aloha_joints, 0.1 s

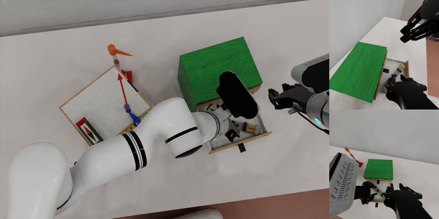R joints 92 34 -36 132 -4 -27 -40, 340 -287 232, 52 7 -85, 13 -99 0, 27. L joints -84 -117 144 58 -69 -44 -8, 317 -188 129, 16 -47 -87, -95 -32 0, 27. Camera 171 13 935, 25 -6 -97, -23 -97 0
[-1.474, -2.037, 2.512, 1.010, -1.208, -0.768, -0.142, 0.43, 1.598, 0.591, -0.634, 2.307, -0.072, -0.471, -0.695, 0.44]

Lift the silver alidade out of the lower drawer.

[-1.494, -2.027, 2.546, 1.009, -1.239, -0.742, -0.155, 0.43, 1.598, 0.591, -0.634, 2.307, -0.072, -0.471, -0.695, 0.46]
